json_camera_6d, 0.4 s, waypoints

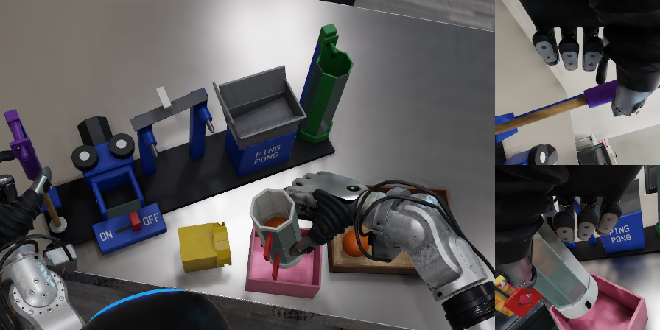R 48 84 780, -66 69 29, 55 71 -45, 46, tips 8 -74 140, 8 -138 138, 15 -88 86, 26 -93 78, 38 -100 70. L -257 3 735, 45 -76 47, -89 -43 17, 37, tips 3 78 132, 4 133 131, 11 95 81, 26 99 78, 41 103 69. Camera 865, 9 -46 -89
{"right": {"position": [0.048, 0.084, 0.780], "rotation": [0.517, 0.140, 0.844, 0.545, 0.707, -0.451], "gripper": 0.046, "thumb": [0.008, -0.074, 0.140], "index": [0.008, -0.138, 0.138], "middle": [0.015, -0.088, 0.086], "ring": [0.026, -0.093, 0.078], "little": [0.038, -0.100, 0.070]}, "left": {"position": [-0.257, 0.003, 0.735], "rotation": [-0.075, 0.493, 0.867, -0.889, -0.426, 0.166], "gripper": 0.037, "thumb": [0.003, 0.078, 0.132], "index": [0.004, 0.133, 0.131], "middle": [0.011, 0.095, 0.081], "ring": [0.026, 0.099, 0.078], "little": [0.041, 0.103, 0.069]}}

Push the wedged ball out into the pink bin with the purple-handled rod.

{"right": {"position": [0.048, 0.084, 0.780], "rotation": [0.517, 0.140, 0.845, 0.544, 0.708, -0.450], "gripper": 0.000, "thumb": [0.008, -0.073, 0.140], "index": [0.008, -0.138, 0.138], "middle": [0.015, -0.088, 0.086], "ring": [0.026, -0.093, 0.078], "little": [0.038, -0.100, 0.070]}, "left": {"position": [-0.254, 0.000, 0.734], "rotation": [-0.073, 0.483, 0.873, -0.886, -0.433, 0.166], "gripper": 0.036, "thumb": [0.003, 0.078, 0.132], "index": [0.004, 0.133, 0.131], "middle": [0.011, 0.095, 0.081], "ring": [0.026, 0.099, 0.078], "little": [0.041, 0.103, 0.069]}}
